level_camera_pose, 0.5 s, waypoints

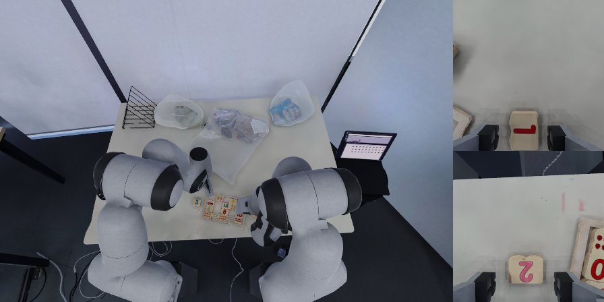R 134 1125 285, -1 100 0, -100 -1 0, 50. L -112 1130 444, 0 100 -1, -33 1 94, 41. Camera 1158, 0 88 48, 100 1 0
R533781321499600500400499500050 L472782361500600499467501594041

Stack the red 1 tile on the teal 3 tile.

R534786322500600500400500500050 L473786362500600500466500594041
